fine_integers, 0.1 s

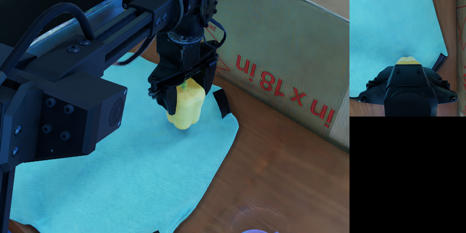R 377 125 68, -2 -1 -100, 99 -13 -2, 42. Camera 31 -179 581, 47 43 -77, 68 -73 0
37689,12549,6845,-23509,-20671,338,4249

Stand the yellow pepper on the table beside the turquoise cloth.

38002,12150,8395,-23648,-20723,-269,3025
